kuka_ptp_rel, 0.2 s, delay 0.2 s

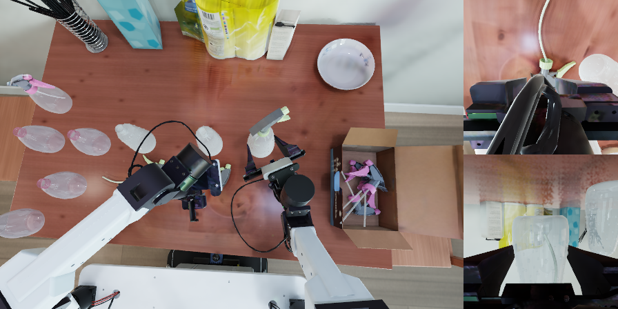R joints 6 107 40 52 -18 -7, 458 -184 109, 86 43 -26, -45 89 0, 72. L joints -45 128 118 -71 4 36, 334 -26 106, 6 -15 -99, 98 18 3, 42. Camera 310 -146 713, 18 7 -98, 6 -100 -6

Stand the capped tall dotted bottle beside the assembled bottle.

R: PTP_REL {A1 0.34, A2 6.35, A3 6.91, A4 -0.71, A5 9.39, A6 2.20}
R: GRIP(31.0)
L: PTP_REL {A1 -0.38, A2 1.45, A3 1.96, A4 -1.54, A5 -0.82, A6 0.13}
L: GRIP(42.4)
